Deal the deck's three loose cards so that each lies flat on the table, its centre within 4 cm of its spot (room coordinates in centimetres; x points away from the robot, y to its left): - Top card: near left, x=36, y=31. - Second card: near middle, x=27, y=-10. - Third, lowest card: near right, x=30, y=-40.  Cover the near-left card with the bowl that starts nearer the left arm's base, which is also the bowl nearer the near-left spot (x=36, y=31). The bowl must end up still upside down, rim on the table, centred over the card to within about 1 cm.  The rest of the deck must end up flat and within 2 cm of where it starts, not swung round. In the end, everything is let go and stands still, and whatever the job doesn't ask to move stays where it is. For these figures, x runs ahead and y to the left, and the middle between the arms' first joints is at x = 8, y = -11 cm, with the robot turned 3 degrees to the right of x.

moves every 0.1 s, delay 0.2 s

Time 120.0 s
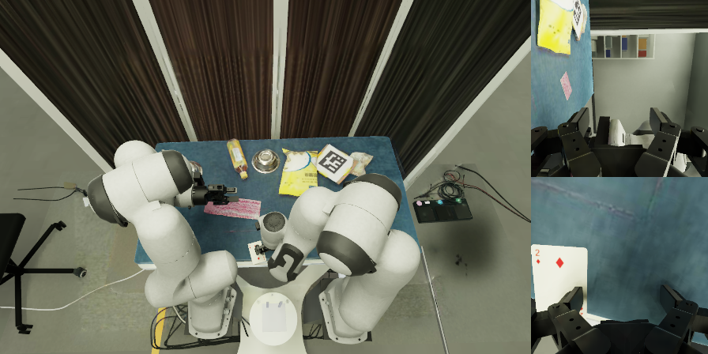C562 R509802325500600500594500535085e550642296 L476755365600500502500400500068e435646320

R476481478500507501489
R476482478500507501492
R477482479499507500500
R481483484499506500500
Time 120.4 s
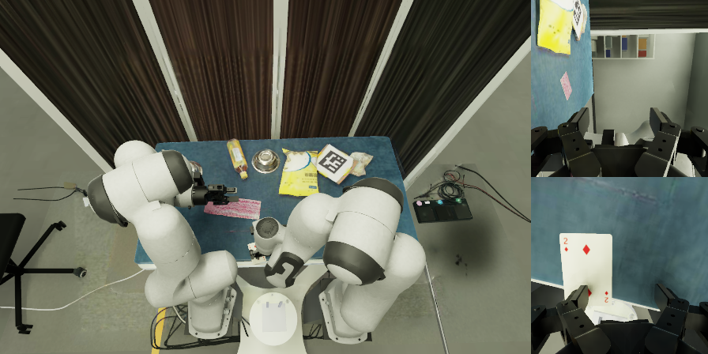C562 R504800319500600500595500530074e551640293 L476755365600500502500400500068e435646320

R484483488500504500500
R491485494
R496486498
R500487501
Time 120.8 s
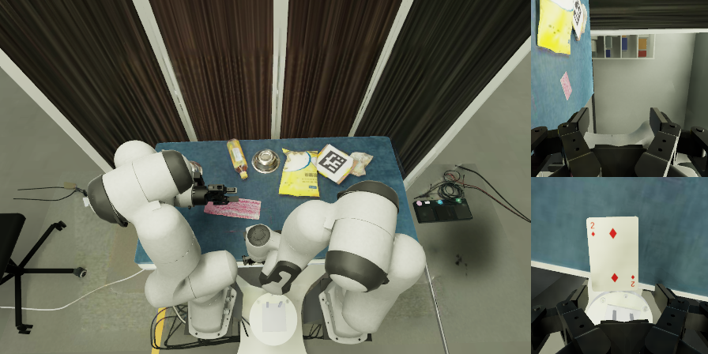C562 R497798312500600500597500525074e550640291 L476755365600500502500400500068e435646320

R501487502
R501487502
R501488502
R501490502
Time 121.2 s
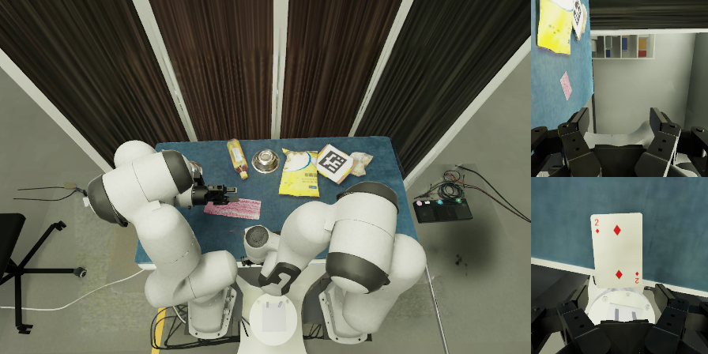C562 R497798311500600500597500525074e550640290 L476755365600500502500400500068e435646320

R501493502
R503497501
R503499501
R504500500
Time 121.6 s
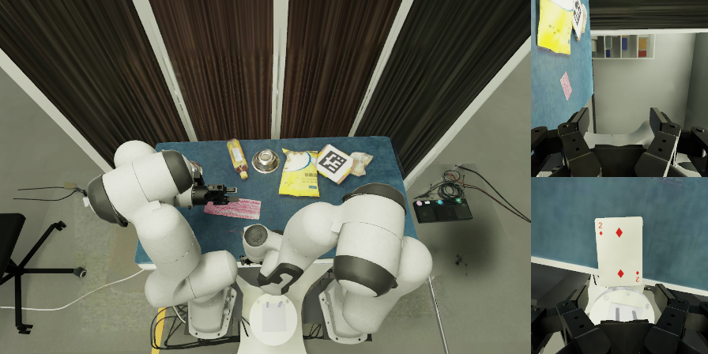C562 R496795312500600500597500525074e553639289 L476755365600500502500400500068e435646320

R504500500
R504500500
R504500501
R504500501
R503500500
R503500500
R503500500
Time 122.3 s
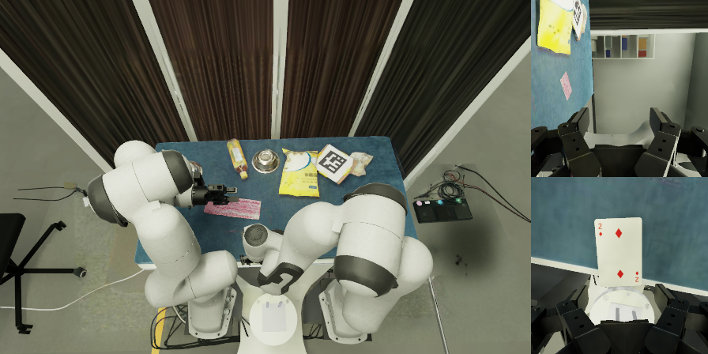C562 R496795312500600500597500525074e553639288 L476755365600500502500400500068e435646320

R503500500
R503504499499502500500
R503507498499504500500
R503511497499505500500
R502515497500506500500
R501517497500506501500
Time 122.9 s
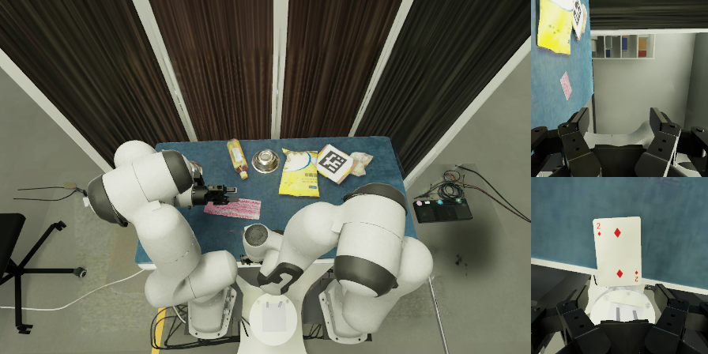C562 R496795312500600500597500523074e553639289 L476755365600500502500400500068e435646320

R499517498500506501500
R498516499500503501500
R498515500
R496514501
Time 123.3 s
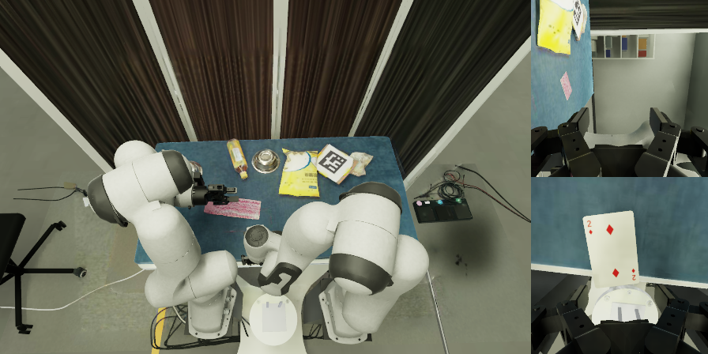C562 R497797311501600499599499516074e551640290 L476755365600500502500400500068e435646320

R495514501
R495514502
R495515502
R494513503
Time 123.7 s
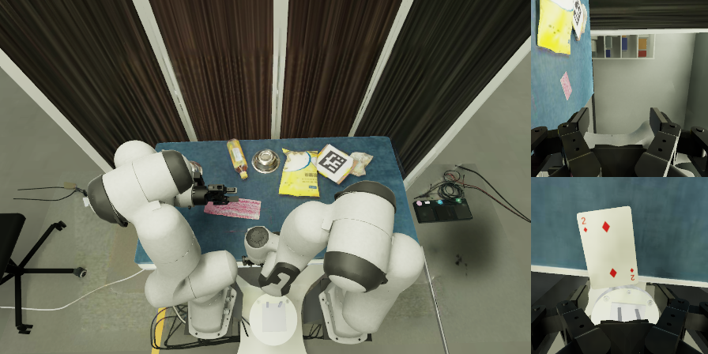C562 R498800310501600499599499515074e549641291 L476755365600500502500400500068e435646320

R494511503
R494509504
R494508504
R494507504
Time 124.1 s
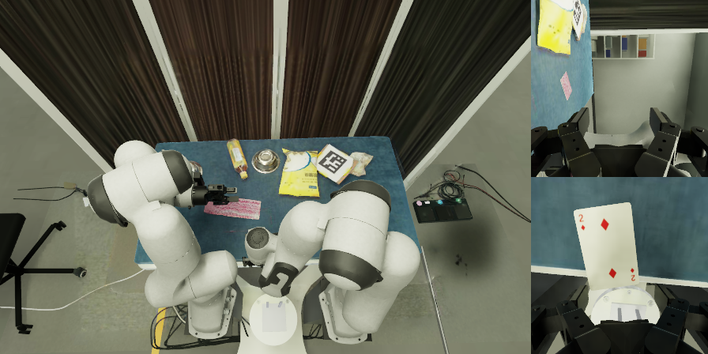C562 R498801310501600498599499515074e547642292 L476755365600500502500400500068e435646320

R494507504
R495507504
R495507504
R495507504
R495507504
R495507504
R496507503
R497505502
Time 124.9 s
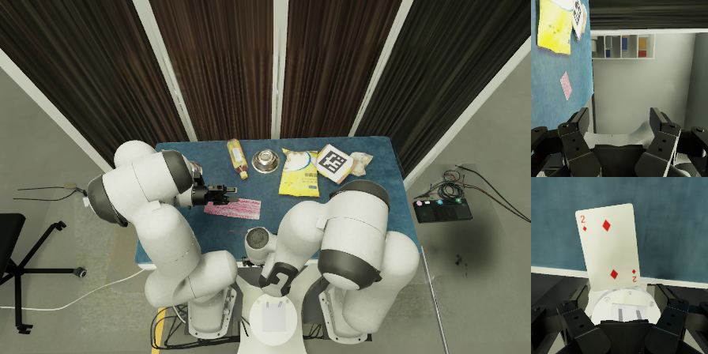C562 R498801310501600499599499515074e546642292 L476755365600500502500400500068e435646320

R496504502
R495502502
R495501502
R494500502
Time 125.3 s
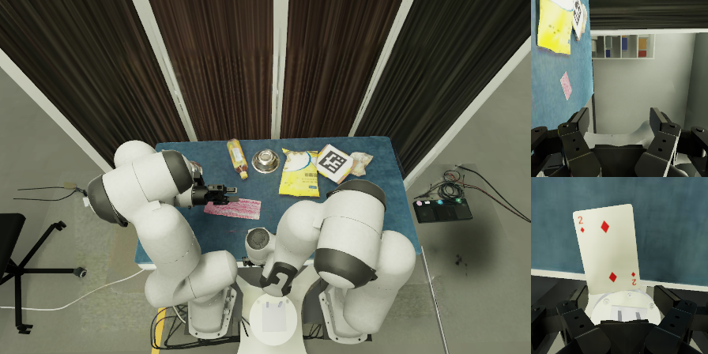C562 R498803311501600499599499515074e545643292 L476755365600500502500400500068e435646320

R495500501
R495500501
R495500501
R495500501
R495500501
R496500501
R496500501
R497500501
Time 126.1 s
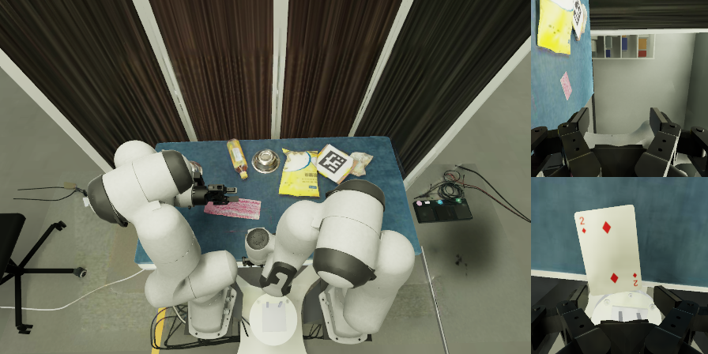C562 R497803311501600499599499515074e544643293 L476755365600500502500400500068e435646320

R498500501
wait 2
R498494501
R498488500
R501480503500500500511
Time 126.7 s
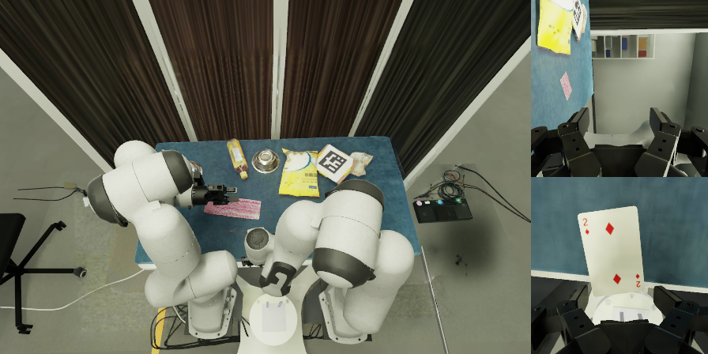C562 R497803311500600499599500515074e544643293 L476755365600500502500400500068e435646320

R504473505500499500511
R513474515500497499508
R522477524499495498500
R529482531499493498500
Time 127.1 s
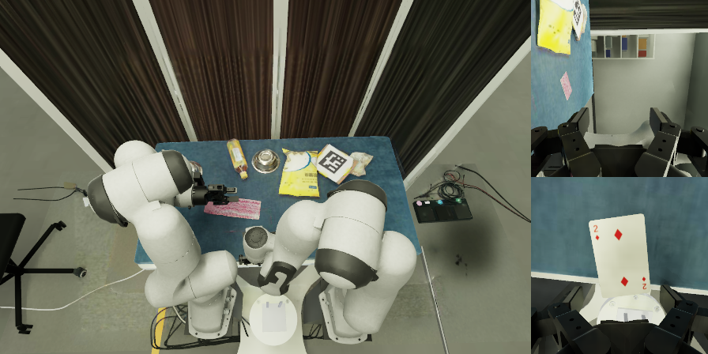C562 R494800313498600500599502516085e546642292 L476755365600500502500400500068e435646320

R534486534499491498500
R532492529499490498500
R530496522498490497500
R523503510498491497500
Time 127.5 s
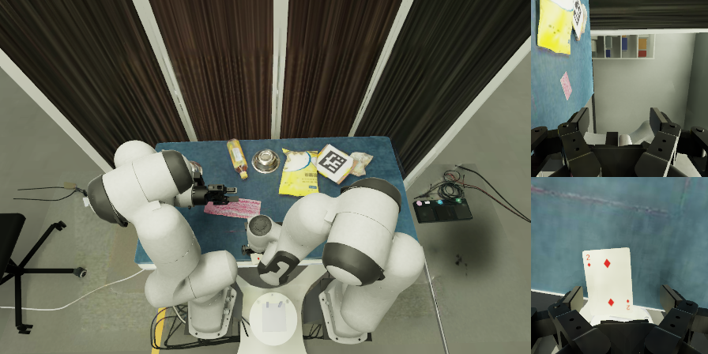C562 R498797323498600502598502522085e550641293 L476755365600500502500400500068e435646320

R517508502498492497500
R513511497498494498500
R510512497498495498500
R508510498499497499500
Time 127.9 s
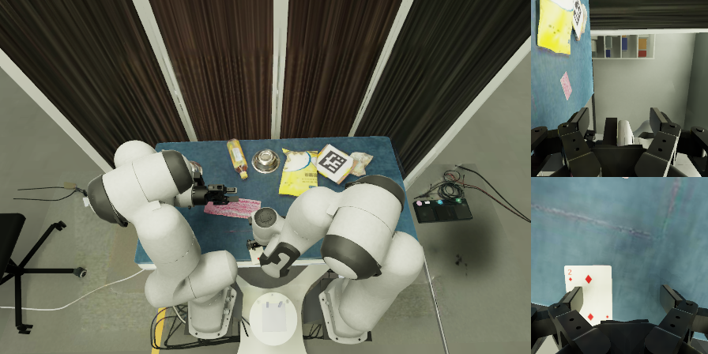C562 R502798328499600501596500529085e551641296 L476755365600500502500400500068e435646320

R507509499
R507507500
R506506500
R506503500
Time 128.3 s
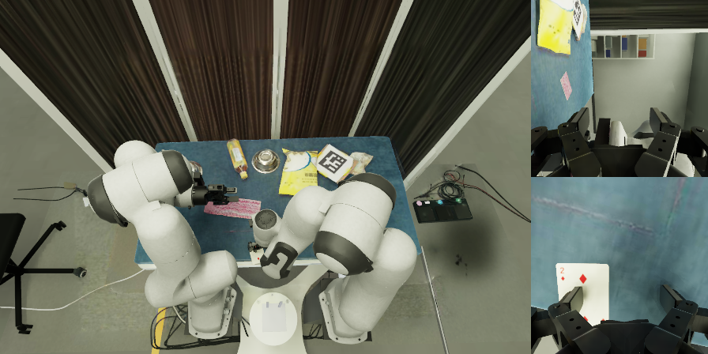C562 R503802327500600501595500531085e548643298 L476755365600500502500400500068e435646320

R507502500
R507502500
R507502500
R507502500
R507502500
R507502500
R507502500
R507502500
R507502500
R507502500
R507502500
R507502500
R506502499
R506502498499500499500
R504502496499501499500
R503502494499503499500
R500502491499505499500
R498502488499507499500
R497502486499508499500
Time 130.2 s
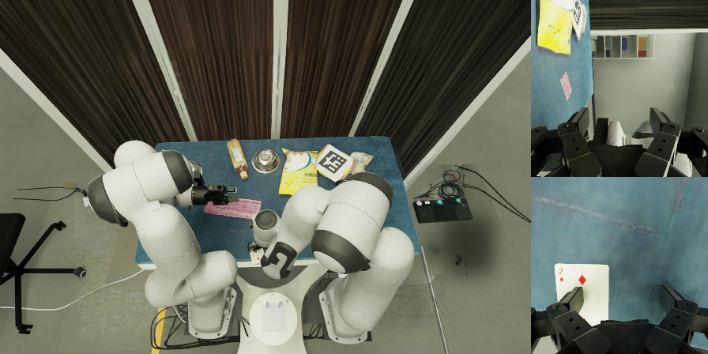C562 R502803327499600501595501530085e547643298 L476755365600500502500400500068e435646320

R498502485499509499500
R500502486498508498500
R501502487498508498500
R503502489498506498500
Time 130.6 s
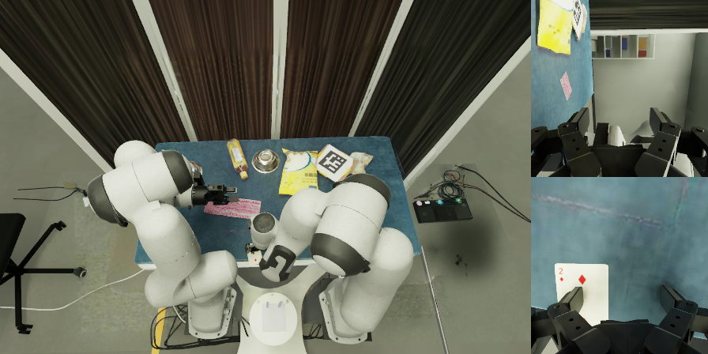C562 R500802325499600501597501525085e546643297 L476755365600500502500400500068e435646320

R504502490498505498500
R505502492498504498500
R506502493498503498500
R506503493498503498500
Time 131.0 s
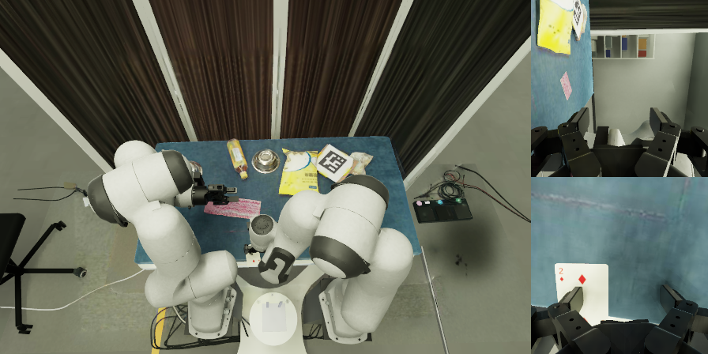C562 R499802323499600501598501521085e545643296 L476755365600500502500400500068e435646320

R506503493498503498500
R506503493498503498500
R506503493498502498500
R506503493498502498500
R506503493498502498500
R506503492
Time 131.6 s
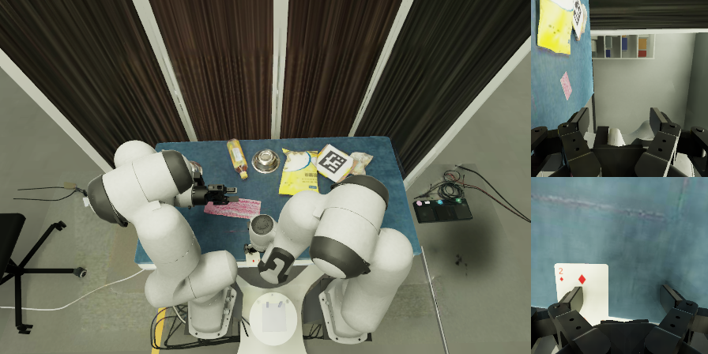C562 R499802323498600501598501519085e545643296 L476755365600500502500400500068e435646320

R506503492
R506503492
R506503492
R506503492
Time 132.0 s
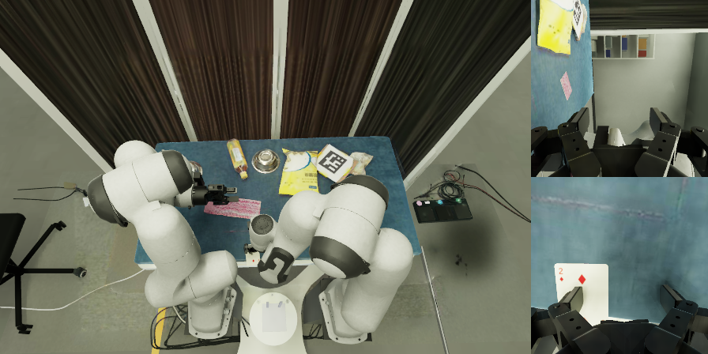C562 R499802324498600501598501518085e545643296 L476755365600500502500400500068e435646320

R506503492
R506502492
R506502493
R506502493
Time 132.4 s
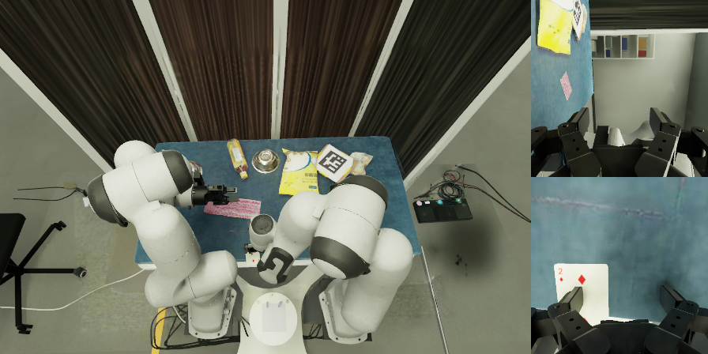C562 R499803323498600501599501517085e545643296 L476755365600500502500400500068e435646320

R506502493
R506502492
R505502491499500498500
R504502489499502498500
R504503488499503498500
R504502488499504498500
R504502489499503498500
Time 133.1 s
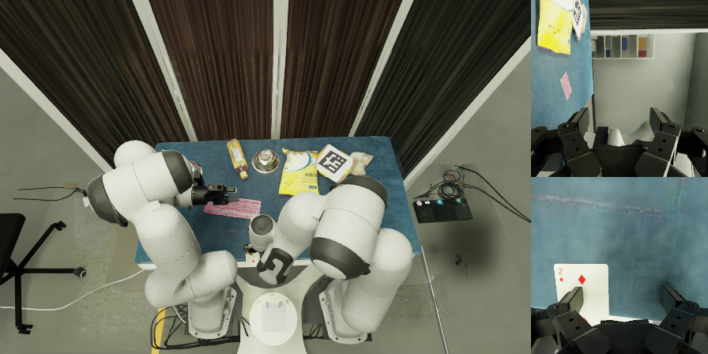C562 R499803323499600501599501516085e545643296 L476755365600500502500400500068e435646320

R505502492499502498500
R506502494
R506499496
R505496497
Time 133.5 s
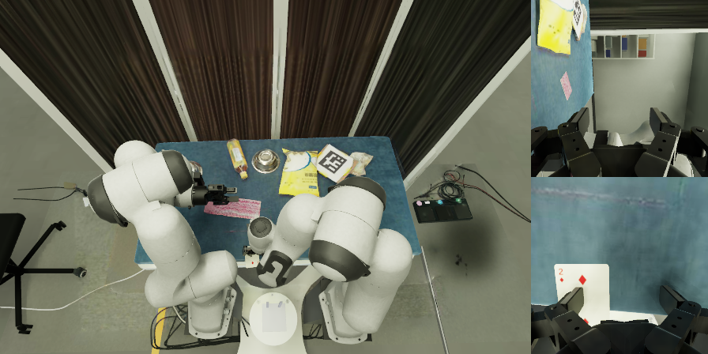C562 R498803321499600501599501514085e544643295 L476755365600500502500400500068e435646320

R505489496
R504482496
R500475492499501498489
R496469490500501499489
R487470484500502501492
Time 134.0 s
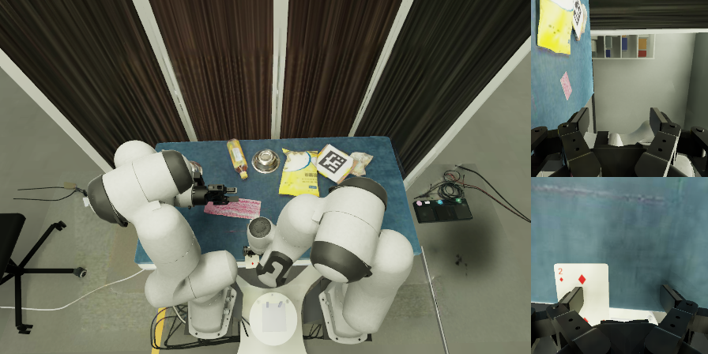C562 R499802320501600500599499514083e545643294 L476755365600500502500400500068e435646320

R479473479
R477479478501502502500
R476484478501502502500
R481490484
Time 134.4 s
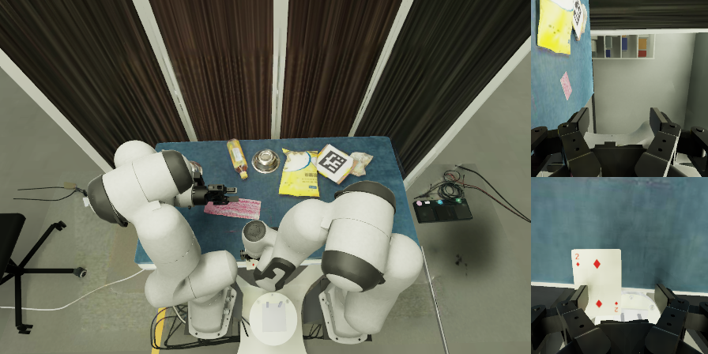C562 R495798314502600499599499512074e548641290 L476755365600500502500400500068e435646320

R486494490
R491495498
R494495503
R495494505
